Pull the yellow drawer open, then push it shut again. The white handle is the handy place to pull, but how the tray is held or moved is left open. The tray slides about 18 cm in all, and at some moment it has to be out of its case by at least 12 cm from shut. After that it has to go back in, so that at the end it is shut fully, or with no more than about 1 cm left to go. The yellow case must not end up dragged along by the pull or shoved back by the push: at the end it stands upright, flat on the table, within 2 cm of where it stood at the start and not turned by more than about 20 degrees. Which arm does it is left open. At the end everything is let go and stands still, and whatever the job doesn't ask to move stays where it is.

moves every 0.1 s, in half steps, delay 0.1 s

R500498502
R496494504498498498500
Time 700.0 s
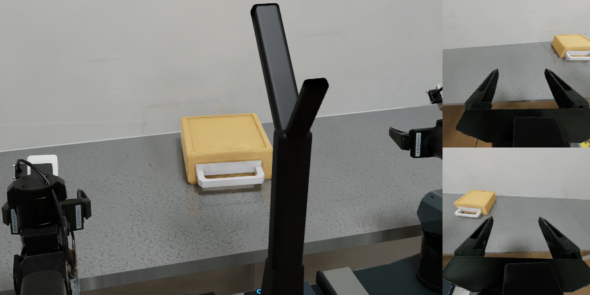C527 R590612500476515596597497524089 L430624459477512597597506522090

R493490507495494493500
R489486513491492489500
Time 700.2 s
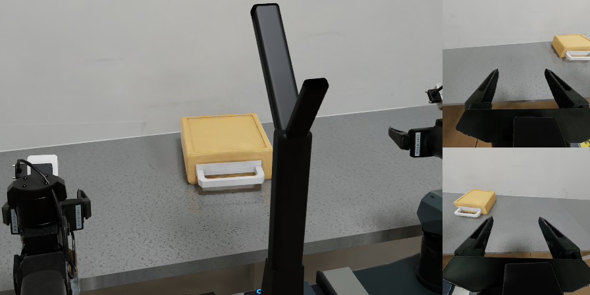C527 R590612501476517596597496525089 L430624459477512597597506522090

R482480518487486487500
R477480526484486482500
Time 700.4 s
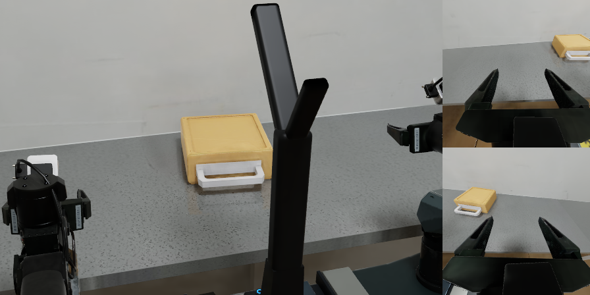C527 R588610502474521594596492528089 L430624459477512597597506522090

R467480533482480480500
R464484543480480476500
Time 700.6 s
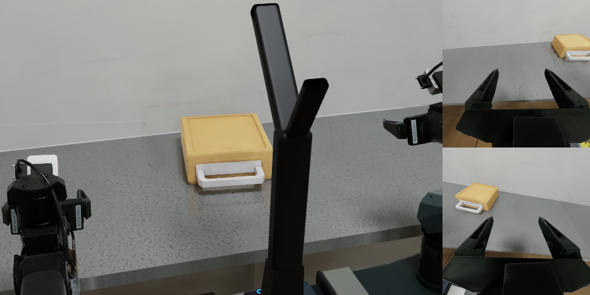C527 R586608504471525592594488533089 L430624459477512597597506522090

R455488548479476474500
R444492555477474472500
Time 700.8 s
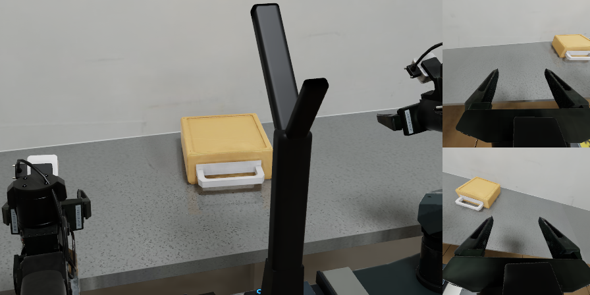C527 R582606509466534588589480542089 L430624459477512597597506522090

R436500560477472470500
R421508562475468467500
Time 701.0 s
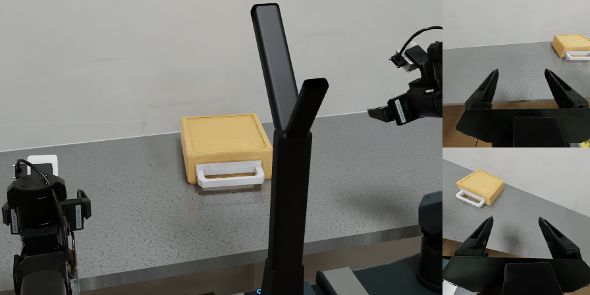C527 R577604514463542583583474550089 L430624459477512597597506522090

R413520566475468465500
R403532565478464464500
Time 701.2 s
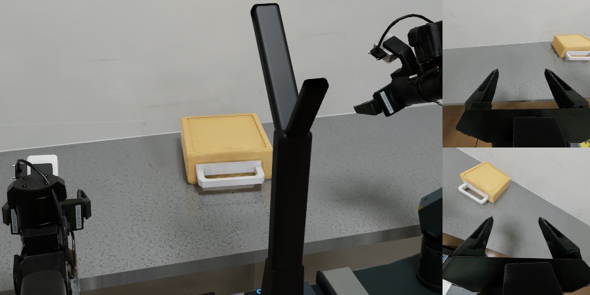C527 R572604518461549578576471557089 L430624459477512597597506522090

R395546562478462462500
R390560555478462462500
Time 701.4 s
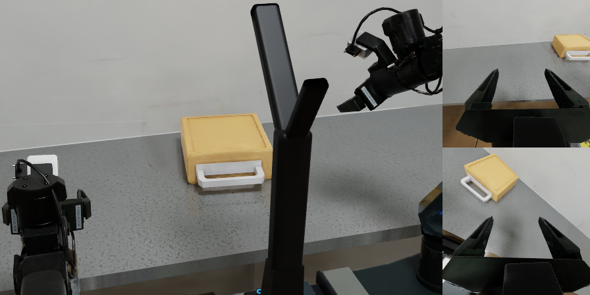C527 R561607526458560568562464570089 L430624459477512597597506522090

R383570546480462462500
R382582536482462462500
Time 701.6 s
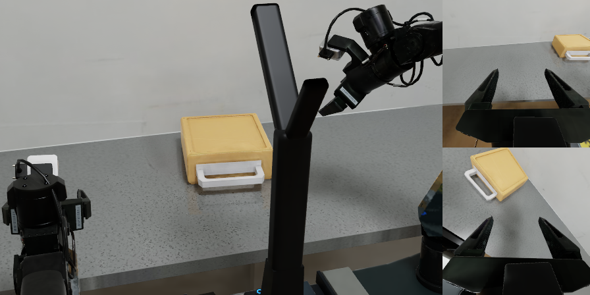C527 R554610529458566562552462576089 L430624459477512597597506522090

R381590524482462464500
R386598515483462466500
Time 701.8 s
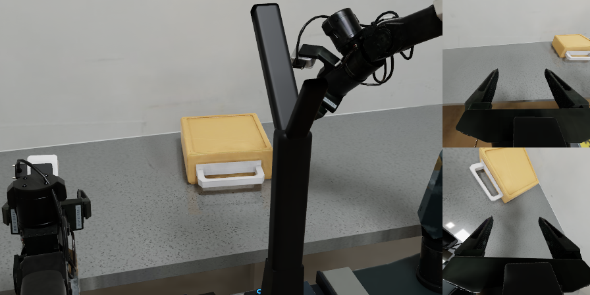C527 R540618533459575552534460585089 L430624459477512597597506522090

R391602505485464466500
R402602496487466469500
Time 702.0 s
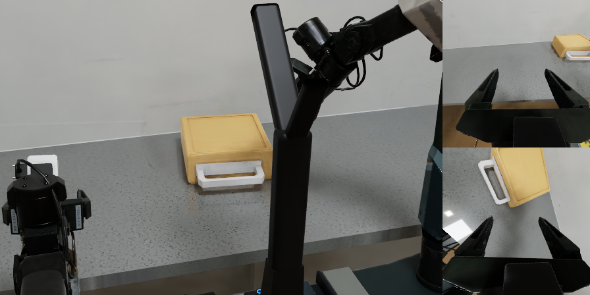C527 R531626534461581544519460590089 L430624459477512597597506522090

R411600489489468473500
R423592484490472475500
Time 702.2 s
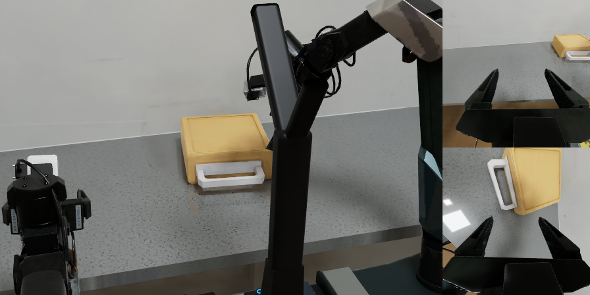C527 R522635534464585538506462592089 L430624459477512597597506522090

R436582481492476479500
R450568481494480483500
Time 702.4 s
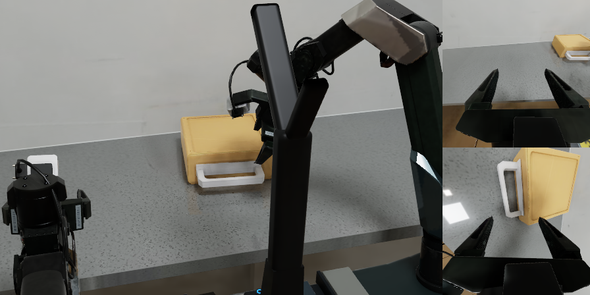C527 R516642533467588533496464593089 L430624459477512597597506522090

R463552484495484487500
R477532488497490492500
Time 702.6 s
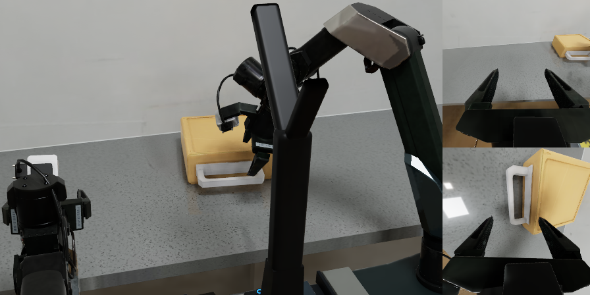C527 R513647531469590530489465593089 L430624459477512597597506522090

R489514493
R494502497
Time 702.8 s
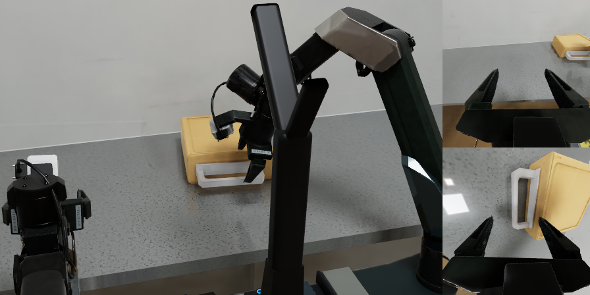C527 R512649531470591529487466593089 L430624459477512597597506522090

R496496500
R498496500
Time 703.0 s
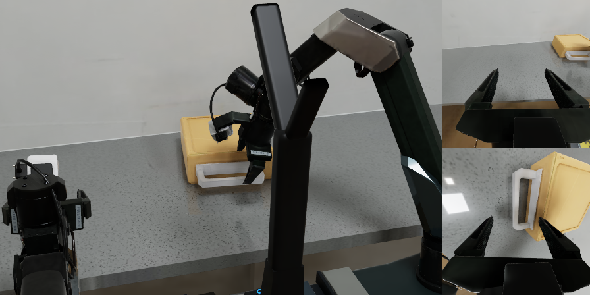C527 R512649531470591529487466593089 L430624459477512597597506522090

hold
hold
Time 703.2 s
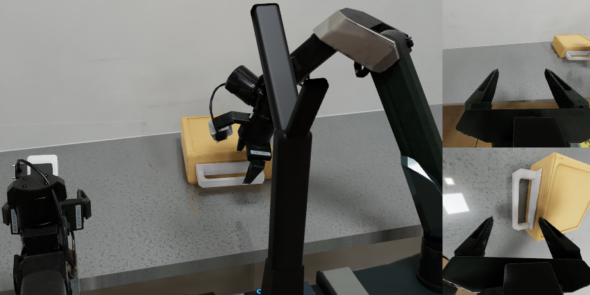C527 R512649531470591529487466593089 L430624459477512597597506522090

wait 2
R491518505502500500460
R485540513502500500460
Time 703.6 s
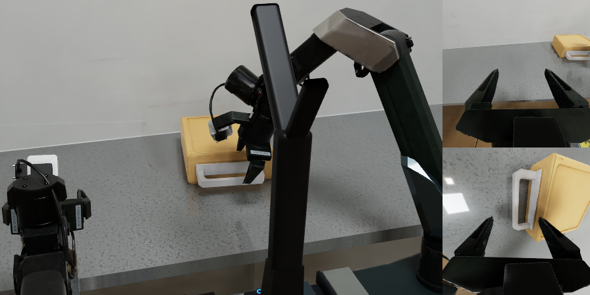C527 R511649531470591530487465593077 L430624459477512597597506522090

R480560516500500500463
R484574517496500498481
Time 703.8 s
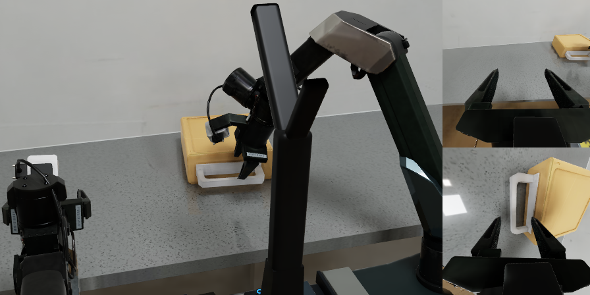C527 R509653533469590531487464592048 L430624459477512597597506522090

R489564513496500498492
R493552511
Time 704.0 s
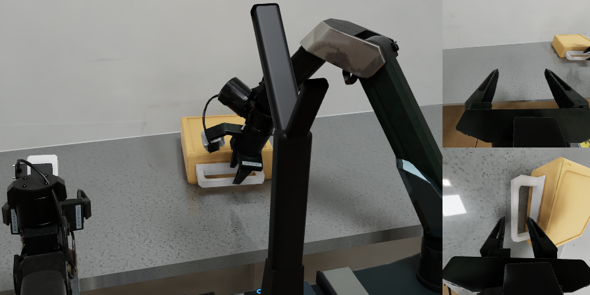C527 R507659534469590530487465593040 L430624459477512597597506522090

R497534508
R499522506
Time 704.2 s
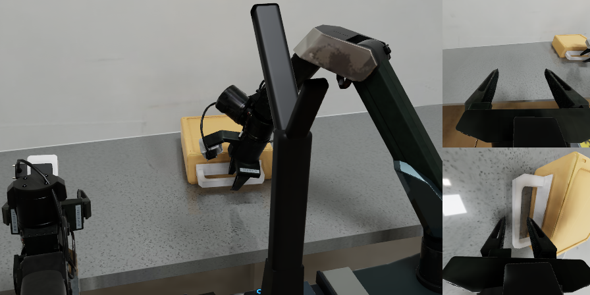C527 R506661534469590530487465593040 L430624459477512597597506522090

R500510504500502500460
R502506504500502500460
